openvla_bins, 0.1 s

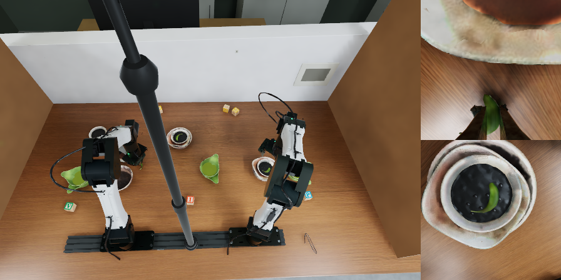R 271 88 971, -2 55 83, 80 51 -32, 100. L -342 109 1098, -2 56 83, 46 -73 51, 10. Camera 995, 2 -56 -83

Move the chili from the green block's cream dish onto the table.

128 128 128 128 128 128 254 128 128 128 128 128 128 0
